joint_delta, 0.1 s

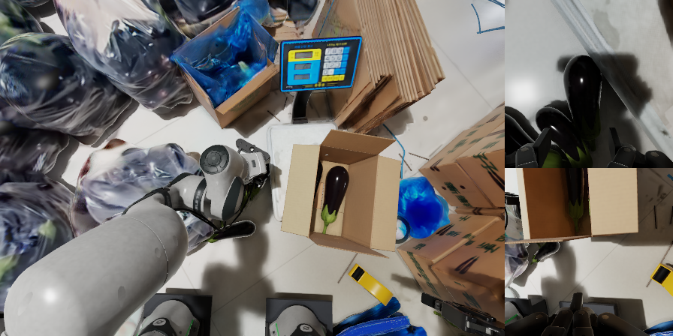R joints -2 -40 -53 -142 -6 97 -30, 214 -441 431, 10 49 -87, -19 -85 -50, 0. L joints -3 31 -19 -128 -11 162 19, 502 -35 138, 0 -24 -97, -49 -85 21, 64. Camera 419 -36 927, 15 0 -99, 4 -100 1

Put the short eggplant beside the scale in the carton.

R500500500500500500500501 L501500499500501500500501
